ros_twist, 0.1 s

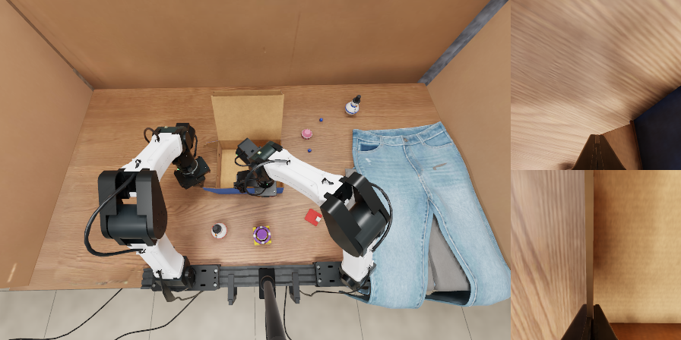R 274 -2 64, -1 0 -100, 100 -2 -1, 3. L 294 216 61, -22 -14 -97, 55 -84 0, 2. Camera 43 25 826, 36 0 -93, -3 -100 -1

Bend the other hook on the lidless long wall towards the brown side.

right_twist: {linear: {x: 0.000, y: 0.000, z: 0.000}, angular: {x: 0.00, y: 0.00, z: 0.00}}
right_gripper: {position: 0.000}
left_twist: {linear: {x: -0.002, y: -0.015, z: 0.000}, angular: {x: 0.01, y: 0.01, z: -1.36}}
left_gripper: {position: 0.000}
